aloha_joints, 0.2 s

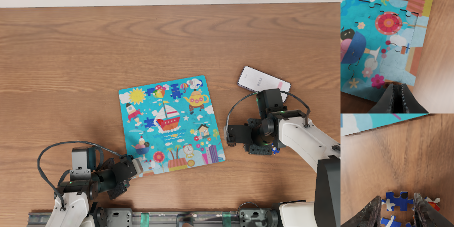R joints 7 90 39 -35 -9 -81, 230 -197 25, 4 15 -99, 100 -5 4, 34. L joints 2 55 4 -21 38 61, 138 157 20, 28 -60 -75, -90 -43 1, 0. Camera 27 30 890, 33 1 -95, 0 -100 -2
[0.039, 0.956, 0.076, -0.374, 0.668, 1.062, 0.00, 0.127, 1.572, 0.677, -0.615, -0.152, -1.406, 0.36]

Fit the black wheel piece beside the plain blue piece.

[0.042, 0.965, 0.061, -0.403, 0.626, 1.071, 0.00, 0.115, 1.551, 0.658, -0.599, -0.184, -1.426, 0.37]
